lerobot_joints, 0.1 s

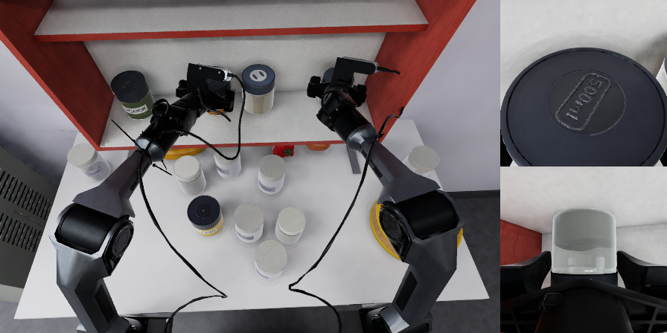R joints 16 112 -97 -55 39 72, 569 -246 246, 82 -28 -50, 32 95 0, 89. L joints -19 112 -97 0 15 -2, 561 85 257, 84 -30 -46, -34 -94 0, 96. Camera -5 1 803, 51 -1 -86, -3 -100 -1
{"right_j1.pos": 16.3, "right_j2.pos": 112.0, "right_j3.pos": -97.0, "right_j4.pos": -55.3, "right_j5.pos": 38.7, "right_j6.pos": 72.3, "right_grip.pos": 89, "left_j1.pos": -18.8, "left_j2.pos": 111.8, "left_j3.pos": -97.3, "left_j4.pos": 0.1, "left_j5.pos": 14.9, "left_j6.pos": -2.1, "left_grip.pos": 96}

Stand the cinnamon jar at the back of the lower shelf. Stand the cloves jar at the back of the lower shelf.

{"right_j1.pos": 16.4, "right_j2.pos": 112.0, "right_j3.pos": -96.8, "right_j4.pos": -54.9, "right_j5.pos": 38.8, "right_j6.pos": 72.4, "right_grip.pos": 90, "left_j1.pos": -18.7, "left_j2.pos": 112.8, "left_j3.pos": -97.5, "left_j4.pos": 0.0, "left_j5.pos": 16.6, "left_j6.pos": -2.5, "left_grip.pos": 97}
